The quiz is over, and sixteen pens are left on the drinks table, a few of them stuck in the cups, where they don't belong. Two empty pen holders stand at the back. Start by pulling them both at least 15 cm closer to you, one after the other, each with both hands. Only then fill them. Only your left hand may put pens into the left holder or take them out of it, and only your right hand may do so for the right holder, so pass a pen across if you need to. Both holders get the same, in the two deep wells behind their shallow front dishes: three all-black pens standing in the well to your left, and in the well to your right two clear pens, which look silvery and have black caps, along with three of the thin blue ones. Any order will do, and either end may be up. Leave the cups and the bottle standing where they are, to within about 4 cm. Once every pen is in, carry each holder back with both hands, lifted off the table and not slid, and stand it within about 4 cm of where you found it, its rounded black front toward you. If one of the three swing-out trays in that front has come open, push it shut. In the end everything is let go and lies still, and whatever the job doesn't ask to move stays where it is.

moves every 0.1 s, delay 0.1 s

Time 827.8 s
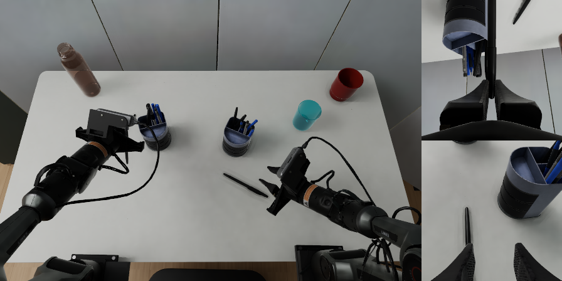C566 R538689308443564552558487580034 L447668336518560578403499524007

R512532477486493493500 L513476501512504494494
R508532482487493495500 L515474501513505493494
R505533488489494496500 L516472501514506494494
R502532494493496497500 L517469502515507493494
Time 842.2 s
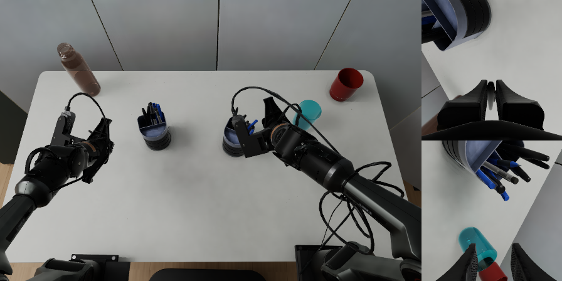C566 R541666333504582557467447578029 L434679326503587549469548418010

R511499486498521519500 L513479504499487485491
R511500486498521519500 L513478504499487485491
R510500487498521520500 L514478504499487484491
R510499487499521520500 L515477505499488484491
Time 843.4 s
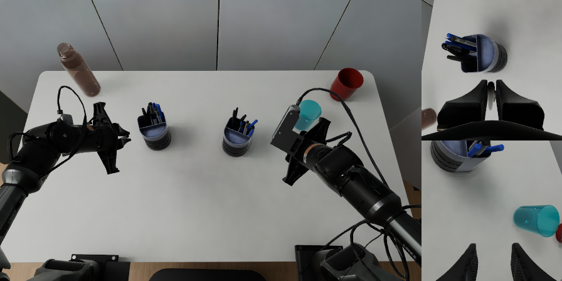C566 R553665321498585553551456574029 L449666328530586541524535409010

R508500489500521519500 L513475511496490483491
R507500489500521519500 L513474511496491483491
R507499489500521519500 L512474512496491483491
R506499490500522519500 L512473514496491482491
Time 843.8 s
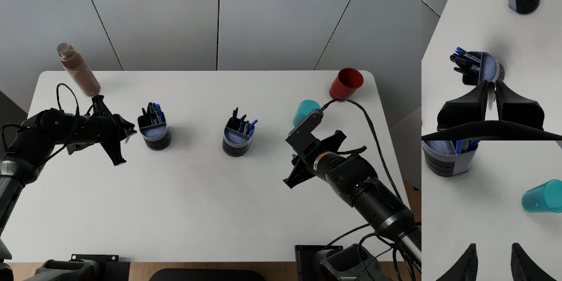C566 R557666317495585553573467560029 L454660330541582539538524411010

R506500490500521519500 L511474514497491482491
R503499494501515514500 L507479511498493488491
R502499495501513512500 L505481511499494489491
R502499496501512512500 L503482512499495490491
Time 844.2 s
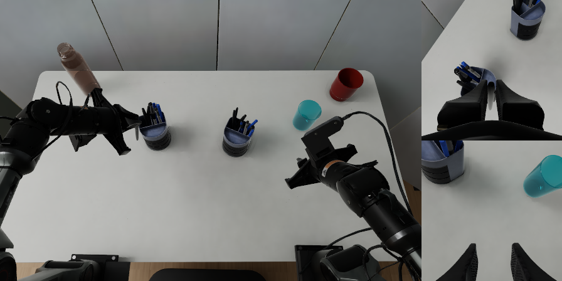C566 R559666313493584553588480544029 L457655334551577539548513413010

R503499496501513512500 L503482513499495490491
R501499497501510510500 L502484511499496491491
R501499497501510509500 L501487510499497493491
R502499497501510509500 L501490511500497494491
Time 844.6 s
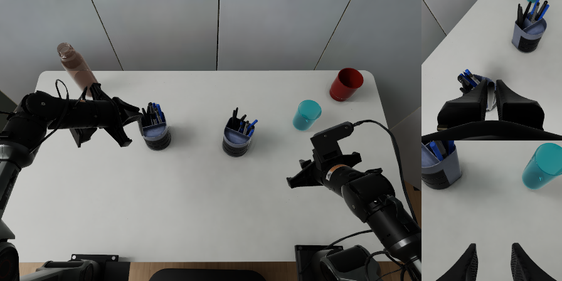C566 R561666312492584554593488534029 L458652337556573540553506415010

R502499497501511510500 L500491512500497494491
R502499497501511510500 L500491512500497494491
R501499498501509509500 L499490511501497496491
R500499499502506506500 L499490507502498497491
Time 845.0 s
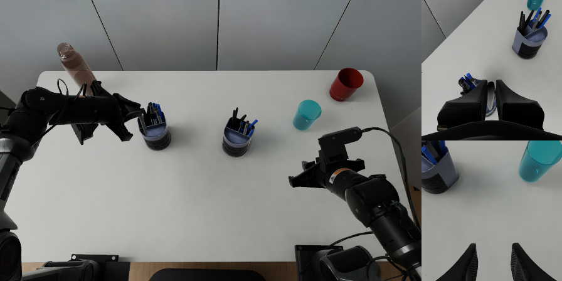C566 R562666310491584554597495524029 L458652340559570540555501417010

R498498501502503504500 L499490505
R498498502502502504500 L498491504
R498498502502501503500 L498492504
R498498502502501503500 L498492504
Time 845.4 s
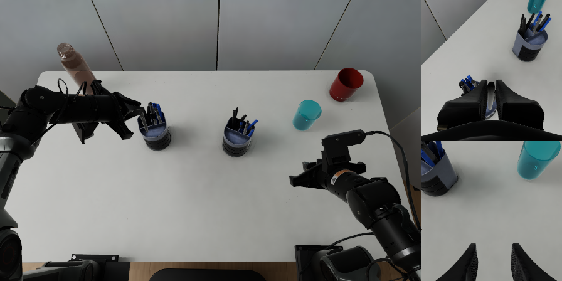C566 R563667310491583555598498520029 L459652340559570540556500417010

R498498501 L499493503
L499494502
L500497501
L500498500
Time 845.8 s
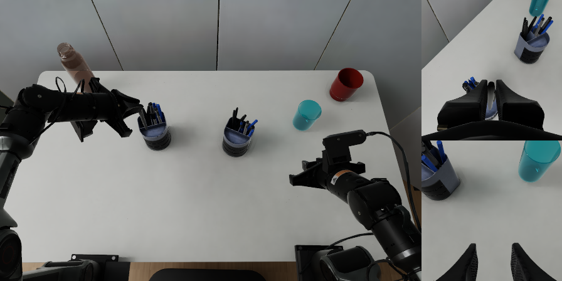C566 R562666310490582556598499519029 L458650341559569542557501418010

hold
hold
R492496501499501502515 L499499503
R484492502498502505515 L497500507
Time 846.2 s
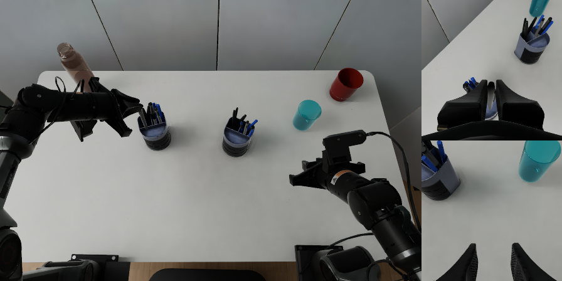C566 R562666310489582556598500520032 L458650341559569542557501418010

R471490504496503507522 L495501514499500501491
R464490505494502507515 L493504518
R470495504493502505508 L494505515
R469497504492502502515 L494506512
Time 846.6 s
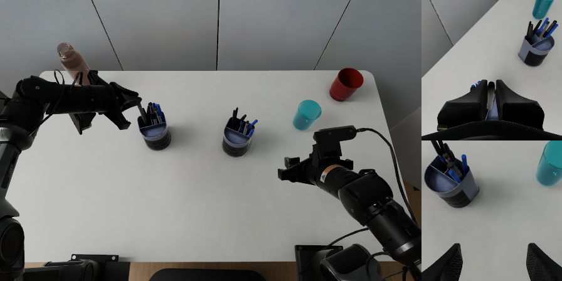C566 R552662312483582554598509518057 L457649346560568542557502418010

R465498504491502500515 L494506511
R464498504491503499508 L494506511
R464500505492505497515 L495508509
R463502505492507495515 L496510507
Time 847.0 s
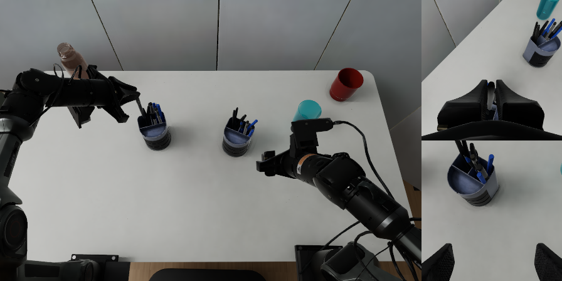C566 R540662313482587546598512515074 L456649350560568542557501418010

R470503505493507495508 L497510504
R472506507494512494515 L497513503
R471510509495515492514 L498516502
R474515512497520491508 L499523501
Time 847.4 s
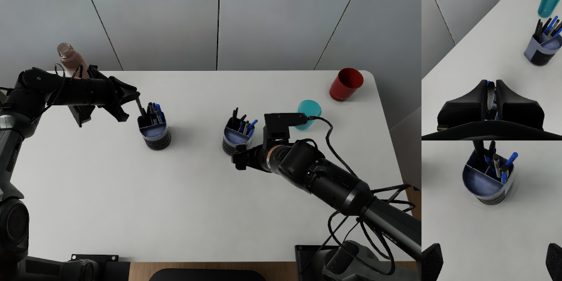C566 R529663316489591541599509507095 L455652351560569541557500418010

R478519515500522492500 L499529500
R485524520503524493500 L498535501
R488527524505524493500 L498537500
R493531526506521494500 L499535500
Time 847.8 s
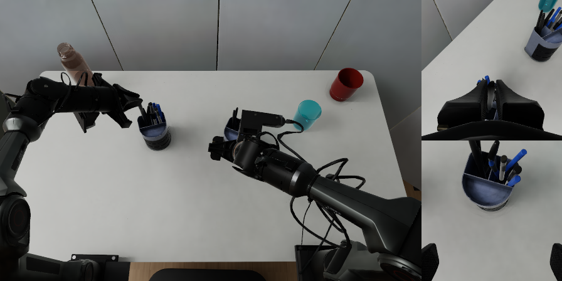C566 R520670321505591541599502483099 L455660350560569541556500417009

R496532527506517495500 L498532500
R498528524506513497500 L498526500
R498529524505510498500 L499524500
R498531526505508499500 L499522500
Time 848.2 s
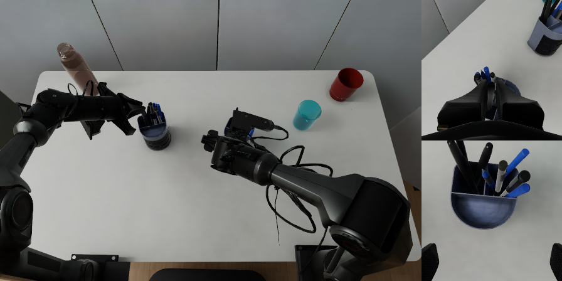C566 R519681328517589543594499465099 L455668350560569541557500418009

R499530524504505499500 L499518500
R500527521503503499500 L499514499
R500515514 L499510499499500502515
R500506509 L499507499499500502515
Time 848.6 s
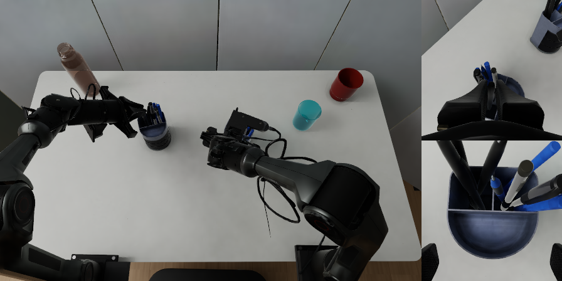C566 R518692334519588544592500461099 L455672350560569542557500418011

R500500505 L497497496500500502512
R501499504 L495488494
R501499504 L505483487506505506500
R501499504 L517479481512509510500
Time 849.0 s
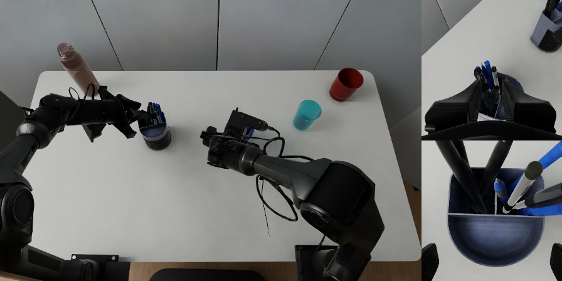C566 R518693335519588544592500461099 L454670350559569542557502418024

R501500503 L526487476515513513515
R502500501 L531497473516515515515
R502500500 L529507472515515516523
R502500500 L527512472515515517516
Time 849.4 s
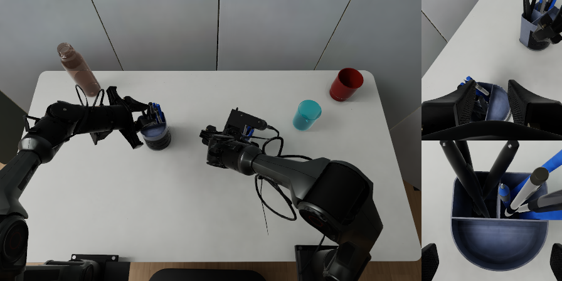C566 R517693336519587545592500461099 L463665342557569544544520412042

R502500500 L525516472514516517523
L523518473514516518516
L520520473514517518524
L517522474514517518517
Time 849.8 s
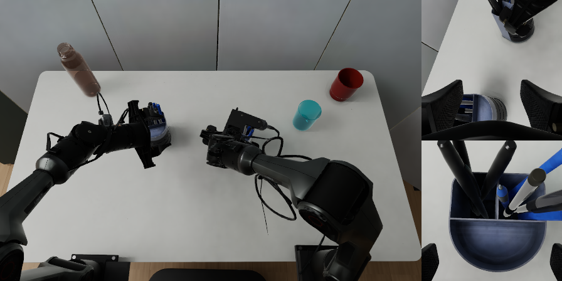C566 R518693336520587545592500461099 L473670332553572545523538411072

L515523475514517518523
L513523476514517518516
L511522477514517518508
L509521479514517518500
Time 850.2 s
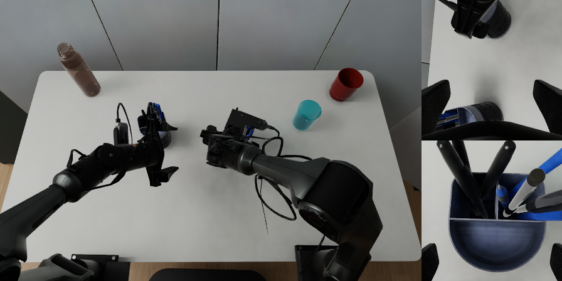C566 R518692336520587545592500461099 L479677323549575544499552414098

L507520480514517518500
L506519482515517518500
L505519484515518518500
L505519485515518517500
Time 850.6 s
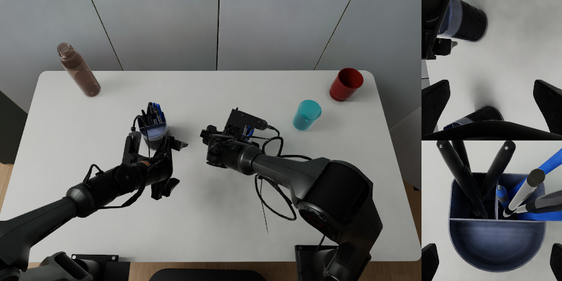C566 R518692336520587545592500460099 L482684316544577546474560424098

L505519487515518517500
L504519487515518517500
L504517489515518517500
L505515491516518517500
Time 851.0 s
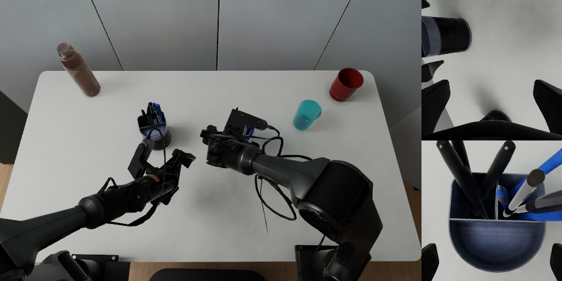C566 R518692336520587545592500460099 L485689311541577550451564441098

L505513493516518516500
L505512494516517516500
L506511495517517515500
L507509496518518515500
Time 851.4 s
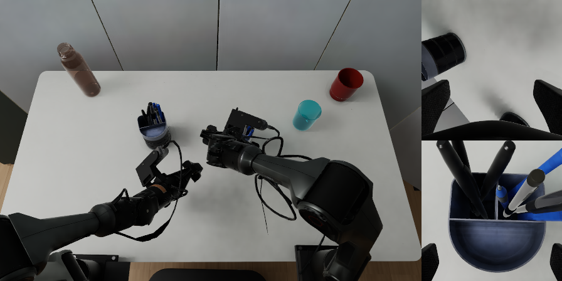C566 R518692336520587545592500460099 L487693308539575554432563462098

L508507497518517515500
L510506498518518515500
L512505499519518514500
L512504500519517513500
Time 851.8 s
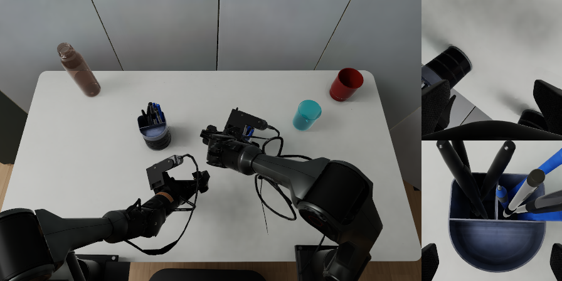C566 R518692336520587545592500460099 L490695307538570560418556486098

L514502501520517513500
L516501502520517513500
L519500504521517512500
L522498505522517511500
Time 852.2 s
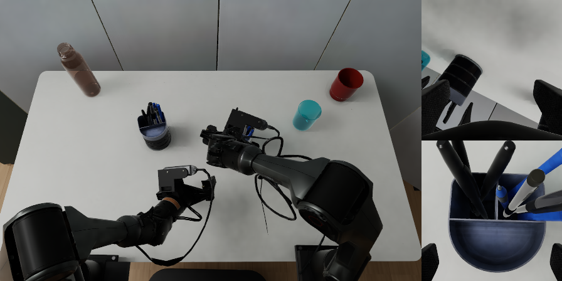C566 R518692336520587545592500460099 L494697307540564566411545510098

L526495507523516510500
L528494508523516510500
L529495512523515509500
L530496514524515509500
